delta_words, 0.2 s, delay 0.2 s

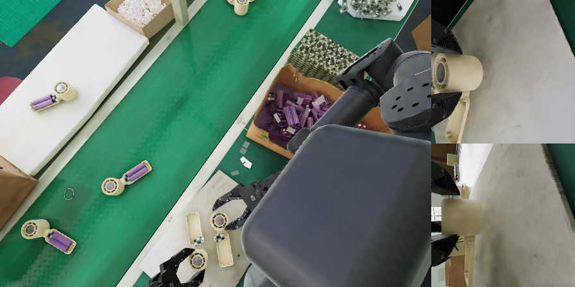R 20 776 -40, -72 53 -46, 53 -2 -85, 56. L -59 779 -160, 48 83 28, -50 0 86, 55. Camera 851, 0 97 25, 100 0 0

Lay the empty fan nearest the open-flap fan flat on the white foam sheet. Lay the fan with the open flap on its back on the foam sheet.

R right 3 down 10 tipaway 0 close 16 L right 1 down 10 away 1 tipaway 0 close 15
